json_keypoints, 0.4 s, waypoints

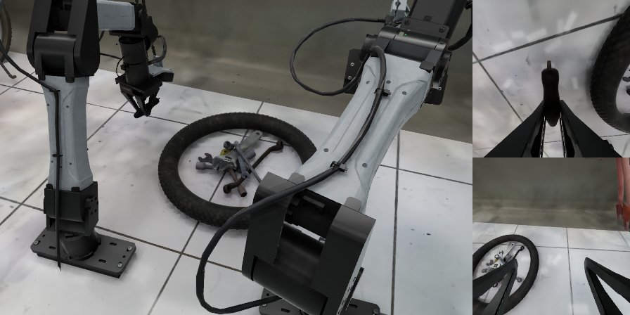R 274 -271 322, 84 2 -54, 2 -100 0, 98. L 381 278 91, 0 2 -100, -29 -96 -1, 23. Camera -339 -181 641, 72 21 -66, 28 -96 0
{"right": {"points": [172.8, -273.2, 386.5, 272.6, -211.7, 322.2, 275.5, -329.9, 322.2]}, "left": {"points": [381.8, 276.2, 211.5, 375.2, 257.7, 91.2, 387.7, 298.6, 91.8]}}

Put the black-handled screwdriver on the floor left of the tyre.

{"right": {"points": [172.8, -273.3, 386.6, 272.7, -211.8, 322.3, 275.6, -329.9, 322.4]}, "left": {"points": [380.7, 280.0, 158.4, 367.5, 263.1, 38.8, 377.7, 300.0, 38.6]}}
